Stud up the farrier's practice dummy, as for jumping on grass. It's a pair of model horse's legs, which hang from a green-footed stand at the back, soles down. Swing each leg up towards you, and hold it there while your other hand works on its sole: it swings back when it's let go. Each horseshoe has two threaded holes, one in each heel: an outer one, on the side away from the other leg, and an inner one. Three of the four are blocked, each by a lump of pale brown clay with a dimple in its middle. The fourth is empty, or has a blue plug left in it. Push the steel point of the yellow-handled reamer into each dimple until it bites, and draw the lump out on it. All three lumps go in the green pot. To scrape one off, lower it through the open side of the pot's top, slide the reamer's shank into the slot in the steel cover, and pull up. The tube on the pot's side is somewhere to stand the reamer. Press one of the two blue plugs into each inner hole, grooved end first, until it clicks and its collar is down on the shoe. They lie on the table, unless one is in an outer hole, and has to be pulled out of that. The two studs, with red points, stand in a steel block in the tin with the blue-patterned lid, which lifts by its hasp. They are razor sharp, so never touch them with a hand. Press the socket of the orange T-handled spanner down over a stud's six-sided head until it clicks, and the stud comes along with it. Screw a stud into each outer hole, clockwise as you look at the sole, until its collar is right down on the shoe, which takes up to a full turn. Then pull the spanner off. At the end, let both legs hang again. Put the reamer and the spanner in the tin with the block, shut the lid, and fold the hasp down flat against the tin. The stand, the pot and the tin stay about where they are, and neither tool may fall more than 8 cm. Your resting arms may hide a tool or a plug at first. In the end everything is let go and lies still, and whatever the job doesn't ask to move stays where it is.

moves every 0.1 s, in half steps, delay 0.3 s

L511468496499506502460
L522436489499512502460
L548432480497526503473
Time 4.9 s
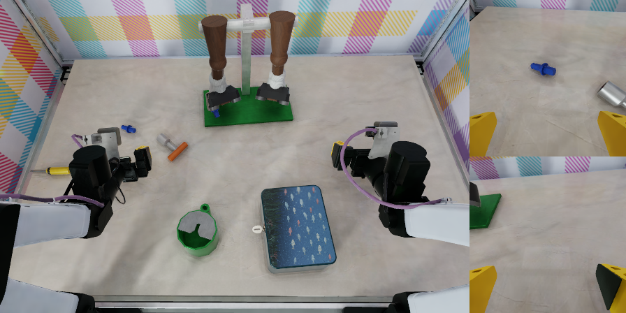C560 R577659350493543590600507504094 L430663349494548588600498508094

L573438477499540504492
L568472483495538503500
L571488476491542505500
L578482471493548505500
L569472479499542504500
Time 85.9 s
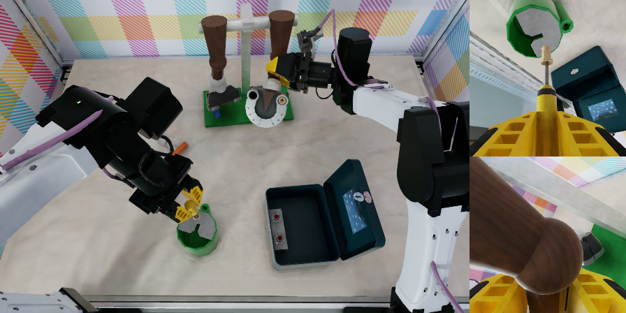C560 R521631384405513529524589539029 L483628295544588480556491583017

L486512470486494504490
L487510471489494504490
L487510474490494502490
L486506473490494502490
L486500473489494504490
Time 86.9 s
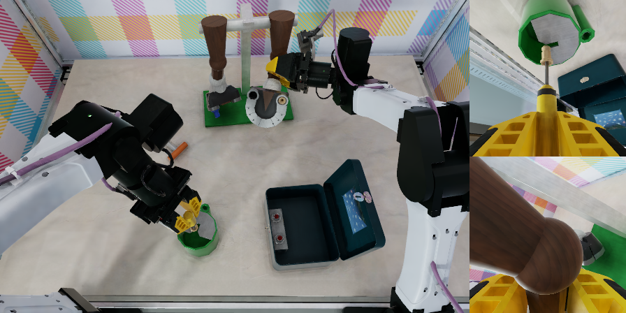C560 R521631384405513529524589539029 L482634293543587477554496584017

L486496470486496504490
L486496470486496504490
L486496470486496504490
L486496470488496505490
L486496470488496505490
L484496472488496505490
L484496472488496505490
L484498472488496505490
L484498472488496505490
L484496472488496505490
L486496473488496505490
L486496473488496505490
L486496473488496505490
L486496473488496505490
L486496473488496505490
L485498475491496505490
L488500480492498504490
L493500486495500503490
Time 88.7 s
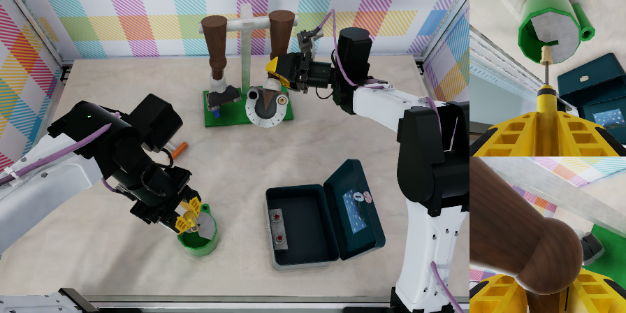C560 R521631384405513529524589539029 L482633292543587476553497585017

L496500492
L497502495
L497502495
L497502495
L497502495
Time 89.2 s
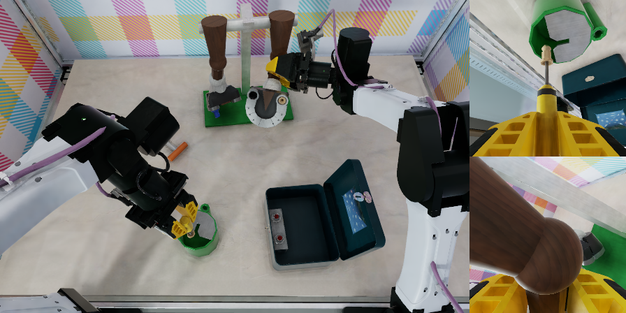C560 R521631384405513529524589539029 L480633290543587474552499585017

L497502495
L497502495
L498502496
hold
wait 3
L500506500
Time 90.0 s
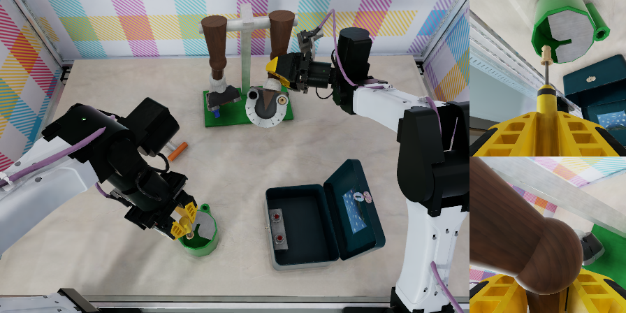C560 R521631384405513529524589539029 L480633289542587474552500585017

L500512500
L502514501
L503516505
L506516508
L507514511505498497490
L510514513507498495490
L510514516508500494490
L510510516508500494490
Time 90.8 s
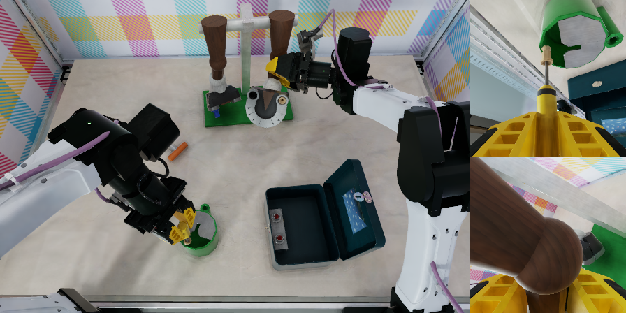C560 R521631384405513529524589539029 L479636288540587471552504585017

L510510516508500494490
L510512516509500495490
L510512516509500495490
L510512516509500495490
L510514516508500494490
